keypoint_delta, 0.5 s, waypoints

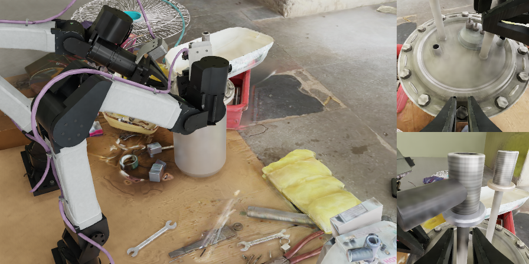R -13 560 1037, -20 5 98, 98 -5 20, 17. L -81 609 1061, 84 54 2, 3 -1 -100, 10. Camera 859, 0 58 82, 100 0 0

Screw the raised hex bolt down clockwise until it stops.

R501500500517501503483503496 L500500501501501487499501517
